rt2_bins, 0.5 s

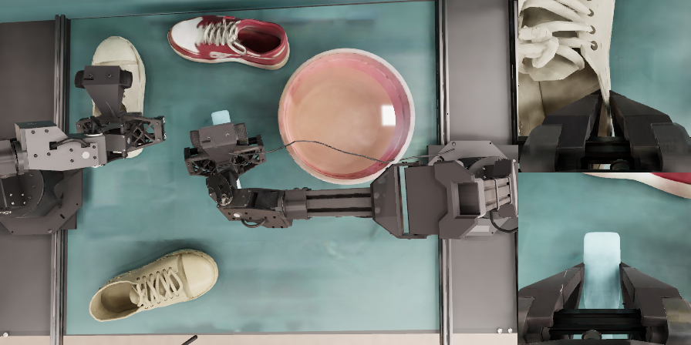R 119 63 57, 74 14 -66, 18 -98 -1, 31. L 130 243 74, 35 2 -94, 3 -100 -1, 3. Camera 4 -9 854, 3 0 -100, 0 -100 0

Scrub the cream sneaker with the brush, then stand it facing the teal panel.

0 128 128 120 128 128 128 255 128 129 119 129 128 128 255
